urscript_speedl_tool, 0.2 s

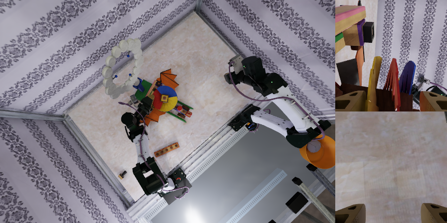R 335 769 296, -22 82 52, 84 -11 53, 48. L -87 787 158, 59 9 80, 0 -99 11, 47. Camera 950, -1 99 11, 100 1 0

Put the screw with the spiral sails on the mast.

speedl(in_tool([0.000, 0.000, 0.000, 0.00, 0.00, 0.00]), a=5) # right
rq_move(128) # right
speedl(in_tool([0.003, -0.001, -0.053, 0.01, 0.03, 0.01]), a=5) # left
rq_move(127) # left
